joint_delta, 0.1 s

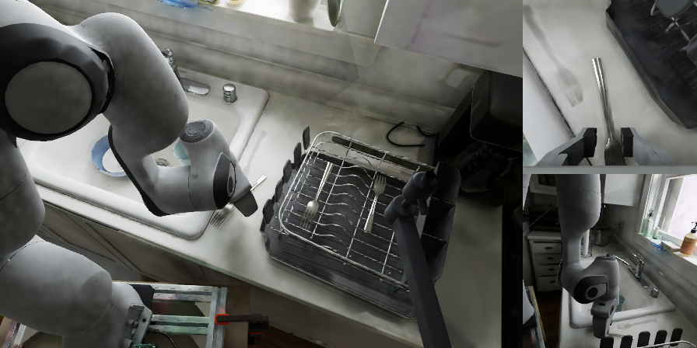R joints -17 19 -28 -155 -45 182 98, 302 -264 45, 2 -21 -98, -78 -61 11, 26. Camera -113 -349 848, 51 2 -86, 4 -100 0

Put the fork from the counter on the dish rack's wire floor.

R457530534519506515484501
